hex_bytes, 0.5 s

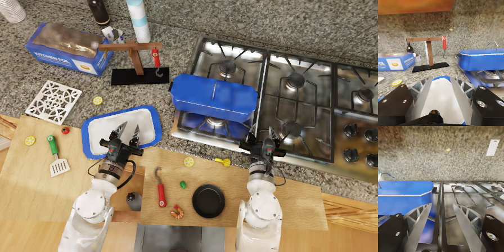R 252 745 311, 21 24 95, 98 1 -22, 49. L -204 758 326, 24 19 95, 96 5 -26, 39. Camera 849, 0 92 40, 100 0 0

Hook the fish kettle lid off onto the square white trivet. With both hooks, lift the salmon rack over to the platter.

A9A6877F09077BA7AB7128648558217B1704A2090F
